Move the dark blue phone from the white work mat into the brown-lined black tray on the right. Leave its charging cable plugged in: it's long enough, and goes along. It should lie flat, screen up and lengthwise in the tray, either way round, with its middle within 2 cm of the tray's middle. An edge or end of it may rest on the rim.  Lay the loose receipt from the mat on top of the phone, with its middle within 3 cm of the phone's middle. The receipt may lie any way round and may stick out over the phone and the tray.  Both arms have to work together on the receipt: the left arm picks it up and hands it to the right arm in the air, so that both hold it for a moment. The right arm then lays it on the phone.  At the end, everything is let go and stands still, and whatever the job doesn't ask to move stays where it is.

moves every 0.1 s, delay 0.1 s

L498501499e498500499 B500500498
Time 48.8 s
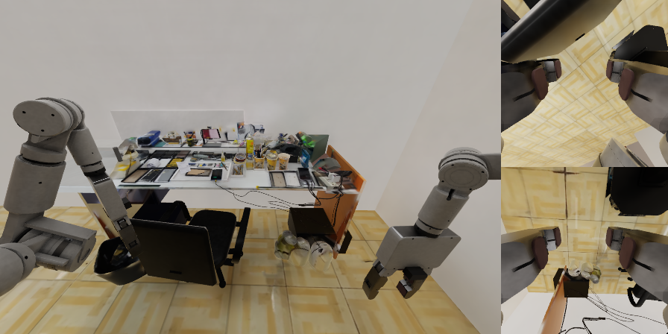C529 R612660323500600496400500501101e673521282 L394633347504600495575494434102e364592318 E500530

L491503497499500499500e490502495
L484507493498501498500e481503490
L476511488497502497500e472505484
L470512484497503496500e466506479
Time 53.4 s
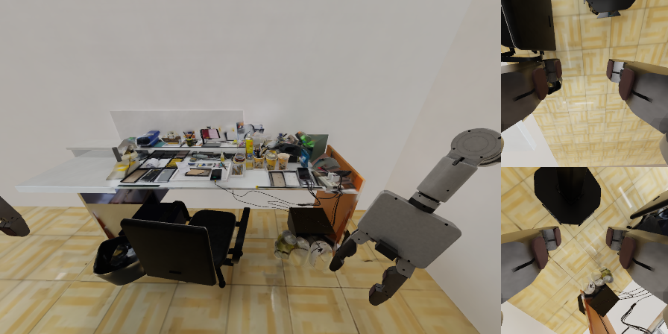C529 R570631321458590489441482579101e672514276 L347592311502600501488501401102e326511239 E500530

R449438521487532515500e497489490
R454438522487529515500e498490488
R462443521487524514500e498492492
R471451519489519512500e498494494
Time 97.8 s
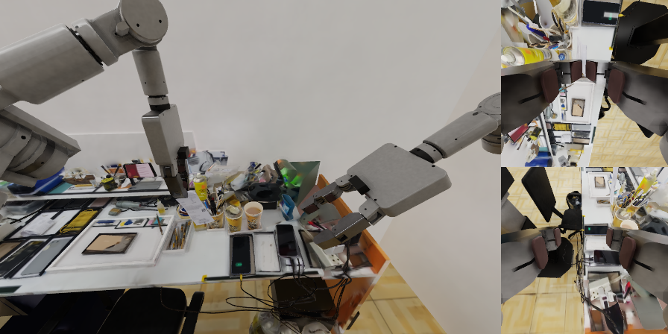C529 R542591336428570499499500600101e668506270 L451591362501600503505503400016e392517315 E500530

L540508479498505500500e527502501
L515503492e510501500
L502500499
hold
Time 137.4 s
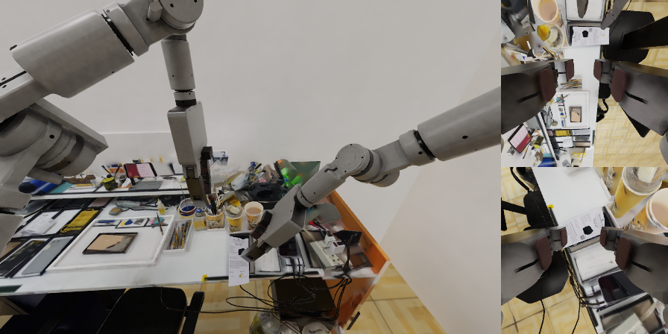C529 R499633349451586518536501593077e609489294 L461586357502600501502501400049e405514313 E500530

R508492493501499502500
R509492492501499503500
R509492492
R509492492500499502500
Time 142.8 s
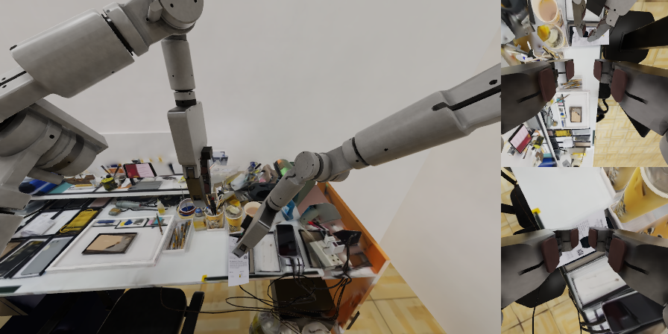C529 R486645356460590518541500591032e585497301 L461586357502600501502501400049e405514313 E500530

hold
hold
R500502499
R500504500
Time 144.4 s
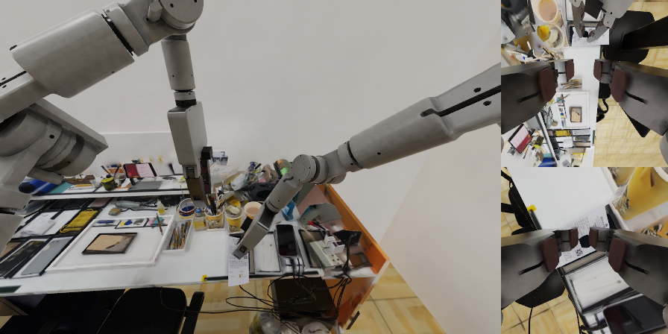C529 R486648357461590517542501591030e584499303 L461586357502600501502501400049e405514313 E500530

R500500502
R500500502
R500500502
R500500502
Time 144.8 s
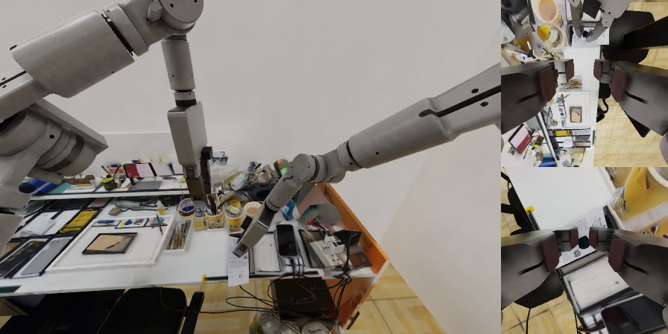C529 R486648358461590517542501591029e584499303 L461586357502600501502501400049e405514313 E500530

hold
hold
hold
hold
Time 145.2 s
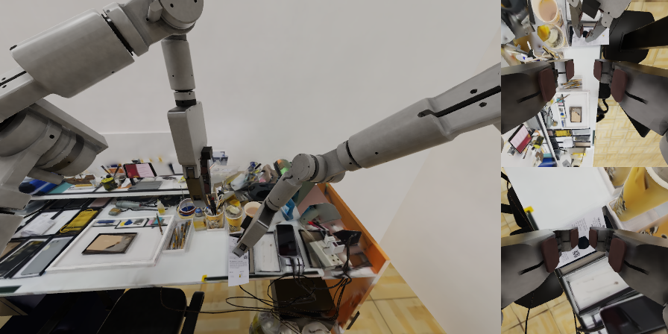C529 R486648359461590517542501591028e584499303 L461586357502600501502501400049e405514313 E500530

hold
hold
hold
hold
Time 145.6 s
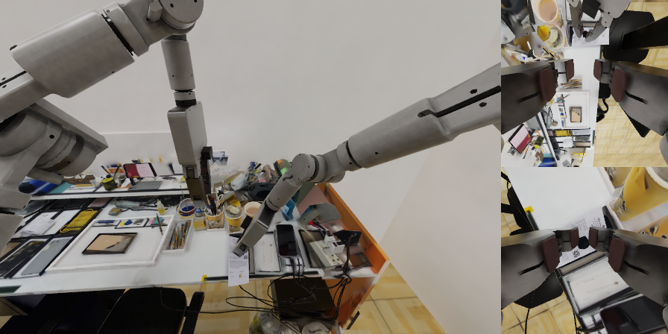C529 R486648359461590517542501591029e584499303 L461586357502600501502501400049e405514313 E500530

hold
hold
hold
hold
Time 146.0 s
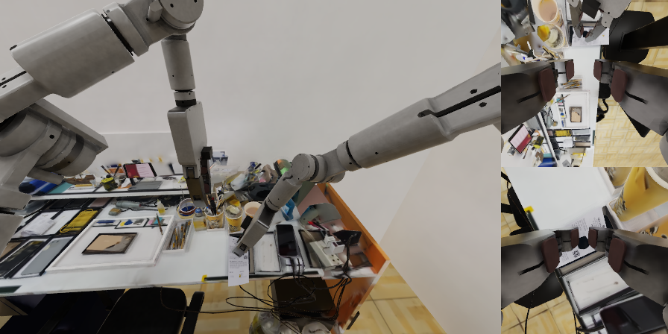C529 R486648359461590517542501591029e584499303 L461586357502600501502501400049e405514313 E500530

hold
hold
hold
hold
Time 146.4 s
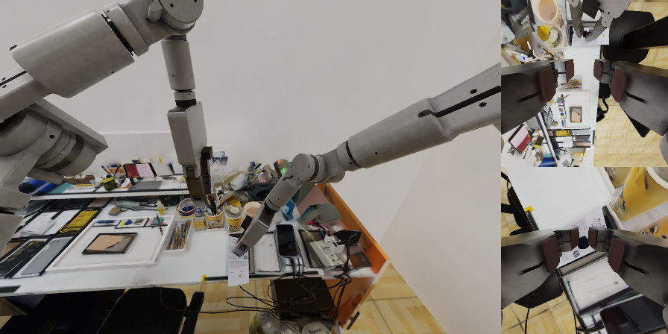C529 R486648359461590517542501591032e584499303 L461586357502600501502501400049e405514313 E500530

hold
hold
hold
hold
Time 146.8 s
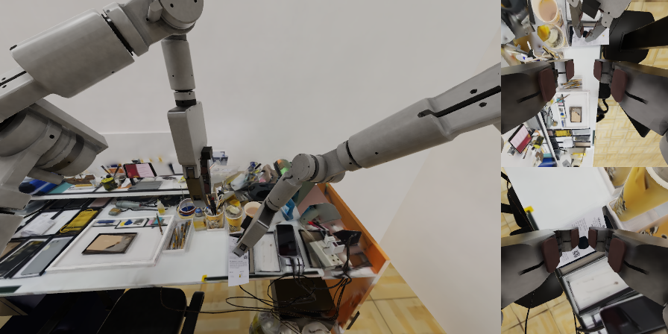C529 R486648359461590517542501591032e584499303 L461586357502600501502501400049e405514313 E500530

hold
hold
hold
hold
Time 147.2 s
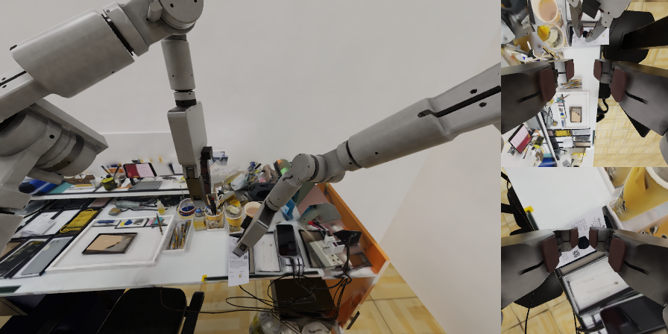C529 R486648359461590517542501591032e584499303 L461586357502600501502501400049e405514313 E500530

hold
hold
hold
hold
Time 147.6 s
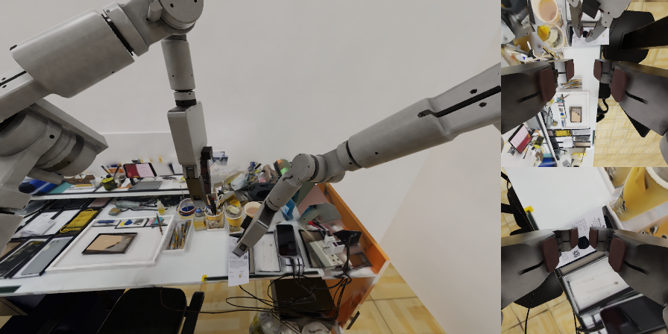C529 R486648359461590517542501591032e584499303 L461586357502600501502501400049e405514313 E500530

hold
hold
hold
hold
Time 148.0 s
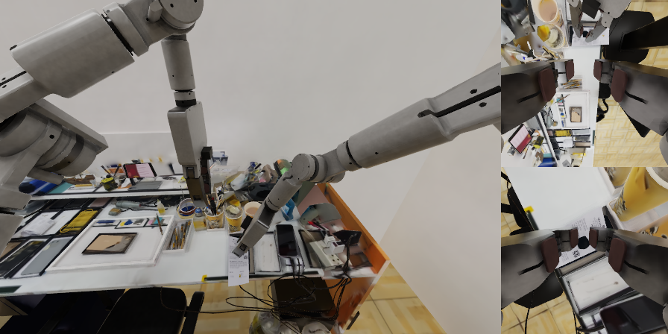C529 R486648359461590517542501591031e584499303 L461586357502600501502501400049e405514313 E500530

hold
hold
hold
hold
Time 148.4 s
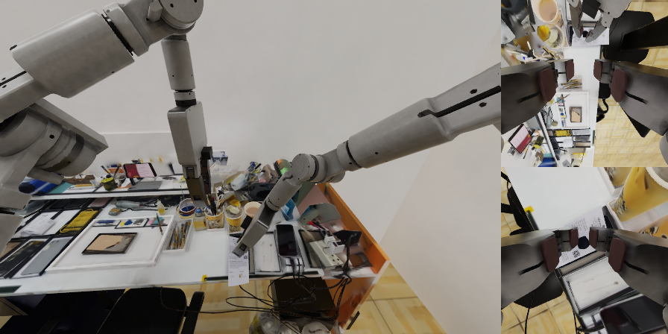C529 R486648359461590517542501591030e584499303 L461586357502600501502501400049e405514313 E500530

hold
hold
hold
hold
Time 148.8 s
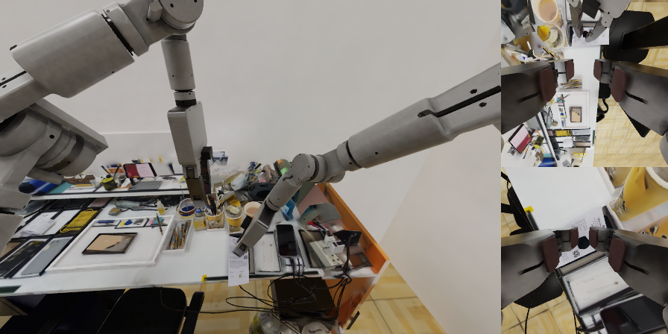C529 R486648359461590517542501591028e584499303 L461586357502600501502501400049e405514313 E500530

hold
hold
hold
hold
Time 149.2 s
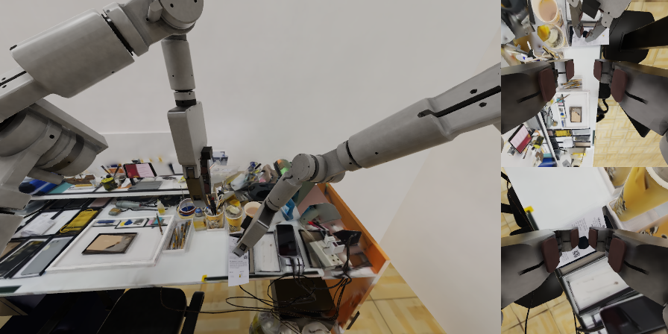C529 R486648359461590517542501591029e584499303 L461586357502600501502501400049e405514313 E500530

hold
hold
hold
hold
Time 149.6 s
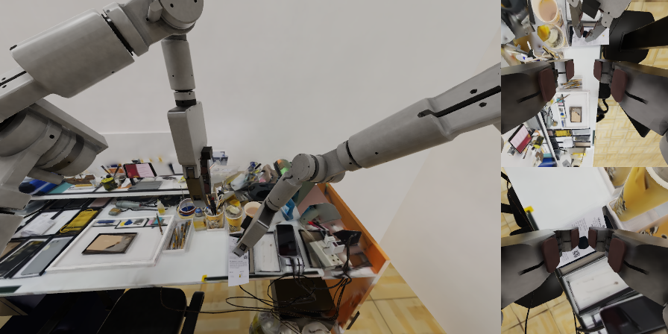C529 R486648359461590517542501591031e584499303 L461586357502600501502501400049e405514313 E500530

hold
hold
hold
hold
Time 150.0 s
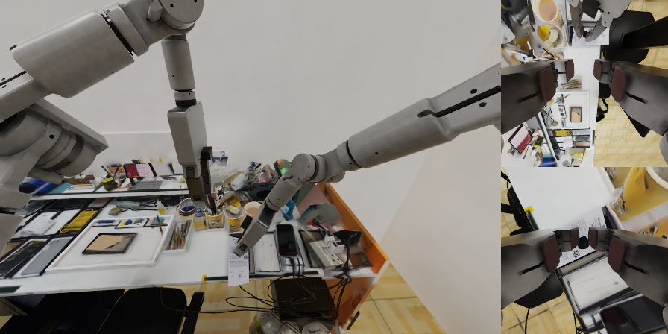C529 R486648359461590517542501591032e584499303 L461586357502600501502501400049e405514313 E500530

hold
hold
hold
hold
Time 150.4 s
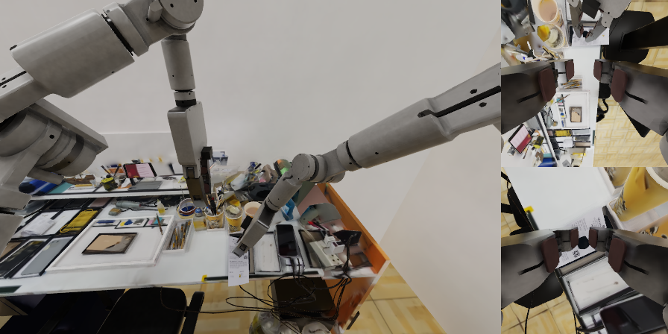C529 R486648359461590517542501591032e584499303 L461586357502600501502501400049e405514313 E500530

hold
hold
hold
hold
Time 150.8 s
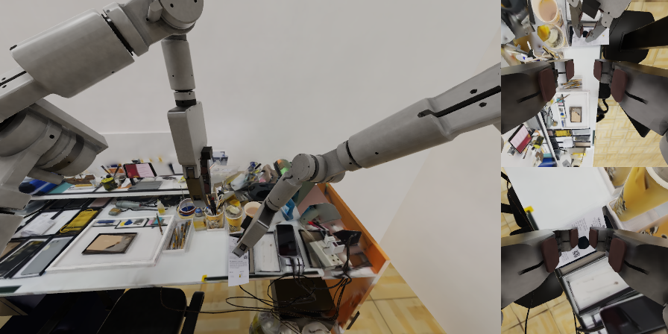C529 R486648359461590517542501591032e584499303 L461586357502600501502501400049e405514313 E500530

hold
hold
hold
hold
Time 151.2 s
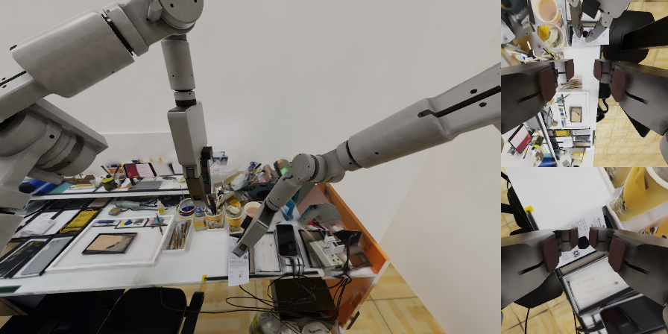C529 R486648359461590517542501591031e584499303 L461586357502600501502501400049e405514313 E500530

hold
hold
R500500501
R500501500501501500500
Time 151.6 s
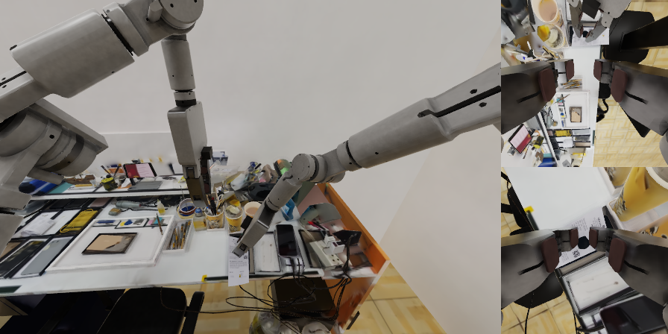C529 R486648359461590517542501591029e584499303 L461586357502600501502501400049e405514313 E500530

R500501501
hold
R500500503
R500500503
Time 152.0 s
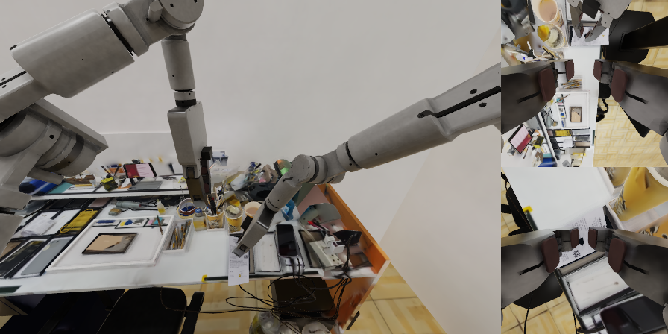C529 R486649359461590518542500591032e584499303 L461586357502600501502501400049e405514313 E500530

R500500502
R500500502
R500500503
R500500503
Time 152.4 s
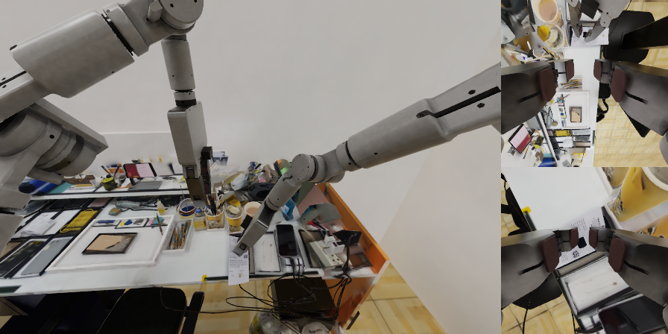C529 R486649360461590518542500591032e584500303 L461586357502600501502501400049e405514313 E500530

R500500503
hold
hold
hold
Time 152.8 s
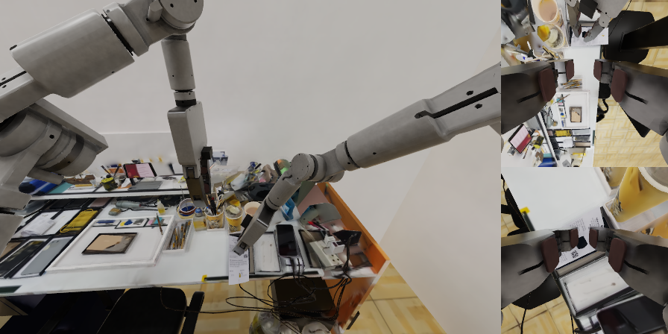C529 R486649361461590518542500591030e584500303 L461586357502600501502501400049e405514313 E500530

hold
hold
hold
hold
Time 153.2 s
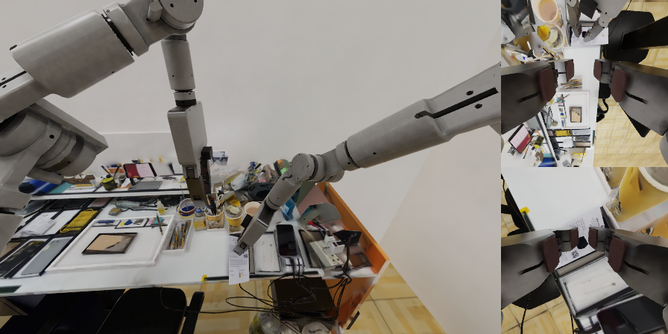C529 R487649361461590518542500591031e584500304 L461586357502600501502501400049e405514313 E500530

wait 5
R500500501
R500500503500499500500
R500500504
R499500505
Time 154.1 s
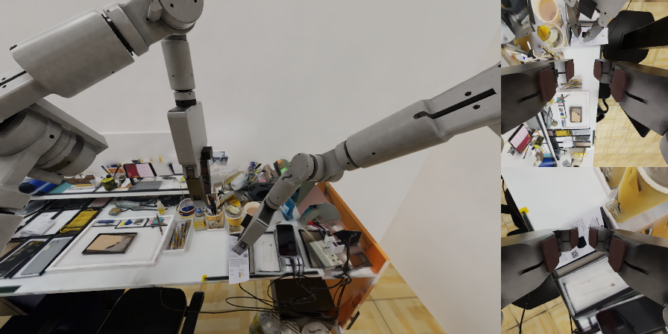C529 R486649361461590518542500591031e584500304 L461586357502600501502501400049e405514313 E500530

R500500503
hold
R500496500
R500492500
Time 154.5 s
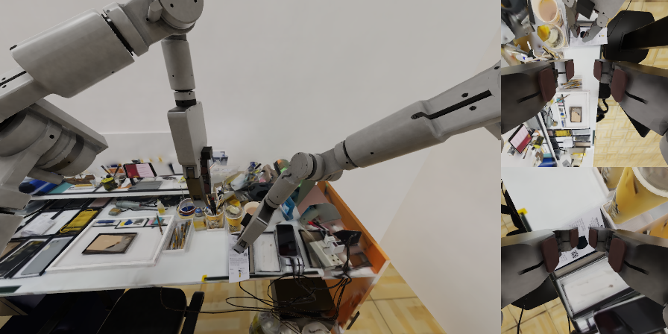C529 R486649362461590518542500591031e584500304 L461586357502600501502501400049e405514313 E500530

R500488499
R500486499
R500487499
R500493500
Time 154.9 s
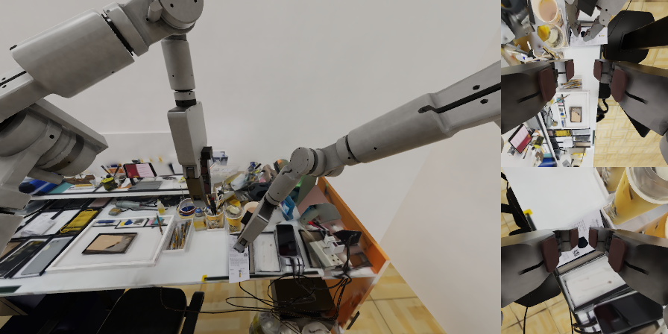C529 R487644361461591518541500591031e584498302 L461586357502600501502501400049e405514313 E500530

hold
hold
hold
R504497497500500501540
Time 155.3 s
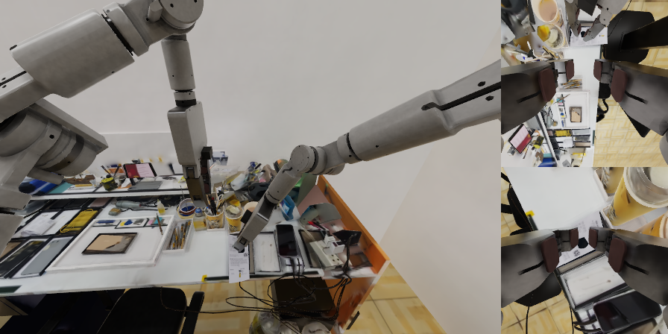C529 R487644361461591518541500591031e585497301 L461586357502600501502501400049e405514313 E500530

R507494493500499501540
R508492493500499501520
R509491493501500502507
R509492492
